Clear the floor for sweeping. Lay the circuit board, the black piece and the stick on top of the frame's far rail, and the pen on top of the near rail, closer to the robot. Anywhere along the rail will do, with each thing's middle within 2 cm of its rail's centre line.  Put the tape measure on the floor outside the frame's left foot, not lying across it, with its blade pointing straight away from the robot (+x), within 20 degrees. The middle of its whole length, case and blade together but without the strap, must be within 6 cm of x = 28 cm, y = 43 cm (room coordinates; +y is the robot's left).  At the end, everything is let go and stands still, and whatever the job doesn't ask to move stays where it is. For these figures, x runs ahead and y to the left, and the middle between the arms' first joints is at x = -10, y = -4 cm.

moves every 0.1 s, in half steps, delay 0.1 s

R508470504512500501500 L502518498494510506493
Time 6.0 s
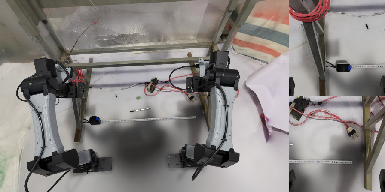C558 R558651357497587549600500507098 L413652351498588548600501503098

R516442507526500501500 L506534498487518509493
R514434509528498502500 L504536498487520511500
R515412511538496502500 L508538500487526513492
R519398511544496503500 L508540502485532517492
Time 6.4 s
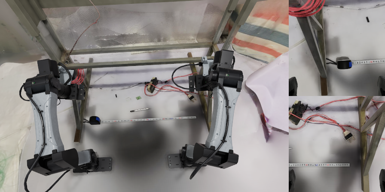C558 R561648358498584554600500505098 L414657350498590543600503498090

R516404509542496502500 L508536504487532515500
R514402509542494502500 L508538504487536515493
R517400511542494502500 L508538502487538517493
R513410511538494502500 L510532501491534516500
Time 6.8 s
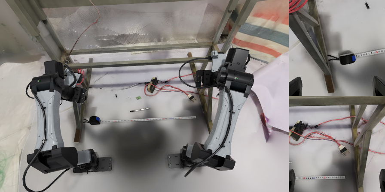C558 R566636360499574568600499503098 L415663350499593536598508483079

R511416511534494502500 L510536501489538515492
R513422513532494502500 L510542499487542517492
R507436512526494501500 L512548499483546519500
R498458508518492501500 L512552499481550521500
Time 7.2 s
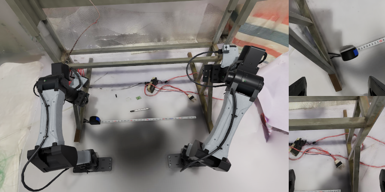C558 R571626361499563578600499501098 L417669349498596529593512465070

R492470504512492503500 L510552499483550521500
R494474504510494501500 L508550496483550521500
R494474504510496501500 L508550494483550519500
R494476502510496499500 L508550496483552519500
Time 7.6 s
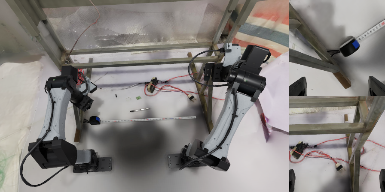C558 R571625362498561579600500503098 L419677348495598519581515443070

R494476502510496499500 L506552496481552519500
R494476502510496501500 L506552494481552519500
R494476502508496500500 L506552494481552519500
R494478502508496500500 L506552494481552519500
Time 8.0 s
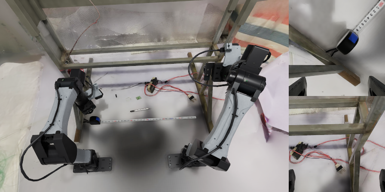C558 R571624362497560580600500503098 L420686347491599511563514424070

R494476502508498498500 L506550494481552519500
R494478500508498498500 L504548494481550519500
R494478500508498498500 L504546494483550517500
R496478500508498500500 L504544494483550517500
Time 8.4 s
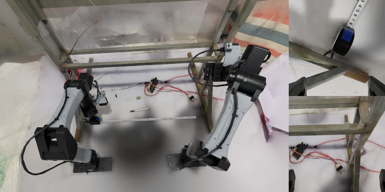C558 R571624362497560580600500503098 L421694345485599504541510410070

R496478500508498500500 L504546494481550517500
R494478500508498498500 L504546494481548517500
R494478500508498498500 L502534496485536513500
R494478500508498500500 L498528496489528509500
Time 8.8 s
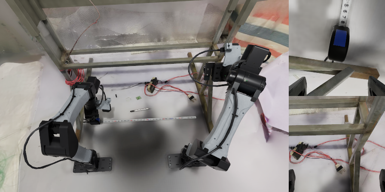C558 R571624362497560580600500503098 L422701344478598499520503402070

R494478500508498500500 L496524500494520506500
R494478500508498500500 L498526498494516506500
R494478500508498498500 L498524498496514504500
R494478500508498498500 L500524498496514504500
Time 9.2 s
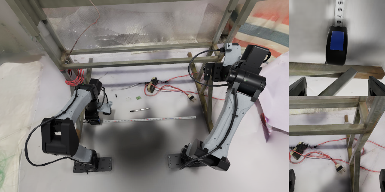C558 R571624362497560580600500503098 L422704344475597498511501401070

R494478500508498500500 L500522498496514504500
R494478500508498500500 L500520498496512504500
R494478500508498498500 L502512500496508502500
R494478500508498498500 L502506502498506500500
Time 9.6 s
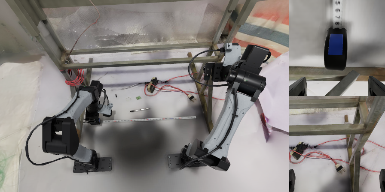C558 R571624362497560580600500503098 L421707344474596498507500400070

R494478500508498500500 L504502502
R494478500508498500500 L504502502
R494478500508498498500 L504502502
R494478500508498498500 L504502502
R494478500508498500500 L504502502
R494478500508498500500 L504502502
R494478500508498498500
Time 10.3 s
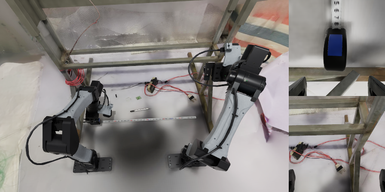C558 R571624362497560580600500503098 L421707344474596498506499400070

R494478500508498498500
R494478500508498500500
R494478500508498500500
R494478500508498498500
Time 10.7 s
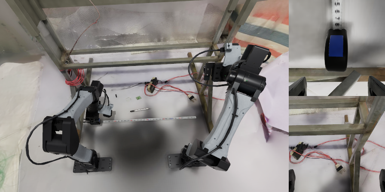C558 R571624362497560580600500503098 L421708344474596498505499400070

R494478500508498500500
R494478500508498500500
R494478500508498498500 L494528500
R494478500508498498500 L490550501
R494478500508498500500 L488548495496498500500
R494478500508498500500 L486542493
R494478500508498500500 L484534497
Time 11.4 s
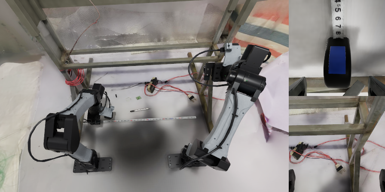C558 R571624362497560580600500503098 L422715345474597499503500400070

R494478500508498500500 L482534497
R494478500508498498500 L482528495
R494478500508498498500 L484518495
R494478500508498500500 L486514497
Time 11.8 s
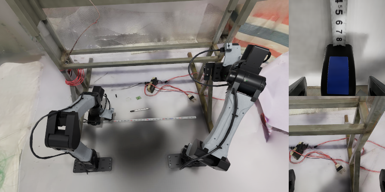C558 R571624362497560580600500503098 L420720345474597499503499400070

R494478500508498500500 L488514499
R494478500508498498500 L486516497
R494478500508498498500 L486518497498498500500
R494478500508498500500 L486518497
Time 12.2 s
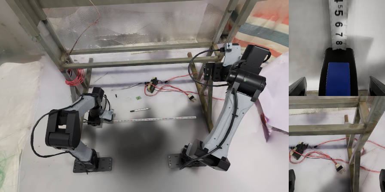C558 R571624362497560580600500503098 L420723345474597499503499400070

R494478500508498500500 L488512497
R494478500508498498500 L488506497498498502460
R494478500508498498500 L490500497500496502460
R494478500508498500500 L490500499500496500460
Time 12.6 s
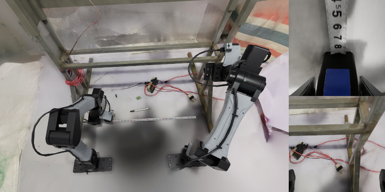C558 R571624362497560580600500503098 L419725344474597498502499400041

R494478500508498500500 L492500500502496500467
R494478500508498498500 L492498500502496500467
R494478500508498498500 L490500499500496500467
R494478500508498500500 L492500500
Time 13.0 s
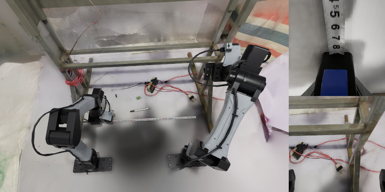C558 R571624362497560580600500503098 L419725344474597498502498400033

R494478500508498500500 L492498500
R494478500508498498500 L490498499
R494478500508498498500 L490498501
R494478500508498500500 L492500500
R494478500508498500500 L492500502
R494478500508498498500 L490498501
R494478500508498498500 L490498501
R494478500508498500500 L492498502
R494478500508498500500 L492498502
R494478500508498498500 L490498501
R494478500508498498500 L492498502
R494478500508498500500 L492498500
R494478500508498500500 L498470508509490490490
R494478500508498498500 L505440516517484479490
R494478500508498500500 L505430514522482471490
R494478500508498500500 L507426518526482465490
R494478500508498500500 L508438506524482459490
R494478500508498498500 L508450492521482455490
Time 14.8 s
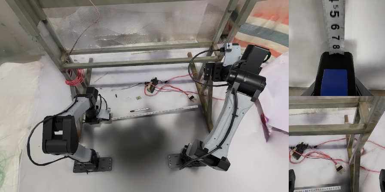C558 R571624362497560580600500503098 L419719342485599501510502401033

R494478500508498500500 L509452490523482451490
R494478500508498500500 L509458486523482449490
R494478500508498500500 L509460486523482449490
R494478500508498498500 L511458489525482447490
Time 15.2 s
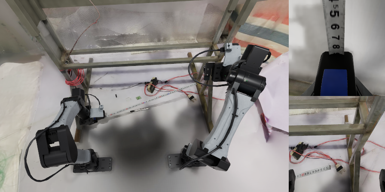C558 R571624362497560580600500503098 L417714340505599509524508403033

R494478500508498498500 L510456493527482449490
R496482500506498500500 L510454495531482450490
R494486500 L508454496533482450490
R496486500 L506452496533482450490
